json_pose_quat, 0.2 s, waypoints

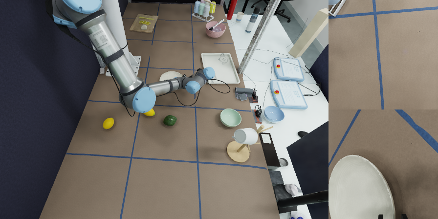R 499 -236 47, -45 38 -80, 61 -53 -60, 28. L 413 778 219, -9 1 -100, -8 -100 -1, 88. Camera 418 -1120 1000, -4 56 -82, 100 7 0
{"right": {"position": [0.499, -0.236, 0.047], "rotation": [0.283, -0.864, -0.395, 0.134], "gripper": 0.028}, "left": {"position": [0.413, 0.778, 0.219], "rotation": [0.005, -0.998, 0.040, 0.045], "gripper": 0.088}}

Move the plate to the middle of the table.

{"right": {"position": [0.494, -0.231, 0.036], "rotation": [0.283, -0.864, -0.394, 0.133], "gripper": 0.025}}
